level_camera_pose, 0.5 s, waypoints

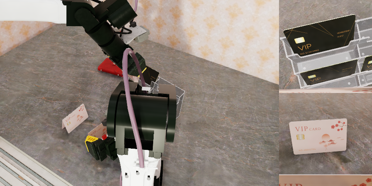R -100 596 494, -72 21 66, 68 1 74, 85. L -25 490 661, 45 84 29, 58 -4 -81, 85. Camera 652, 0 68 74, 100 0 0
R475649374428521566568501574085 L494623415545584529558496419085

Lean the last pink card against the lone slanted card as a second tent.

R475649374428521566568501574082 L480617397568573503497506400082
